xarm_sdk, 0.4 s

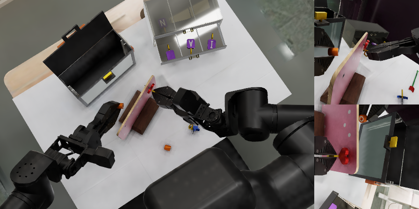R 339 -105 110, 68 34 -65, 45 -89 0, 4. L 370 29 136, 37 -78 -50, -56 24 -80, 16. Camera 145 22 1338, 14 -9 -99, -54 -84 0
right.set_servo_cartesian([338.7, -105.2, 110.4, 179.8, -49.7, 27.1])
right.set_gripper_position(28)
left.set_servo_cartesian([370.0, 28.6, 135.6, -122.1, -20.2, -142.4])
left.set_gripper_position(128)

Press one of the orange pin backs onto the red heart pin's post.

right.set_servo_cartesian([338.9, -105.4, 110.5, 179.8, -49.7, 27.0])
right.set_gripper_position(0)
left.set_servo_cartesian([392.9, -22.3, 134.4, -119.6, -13.0, -157.0])
left.set_gripper_position(0)
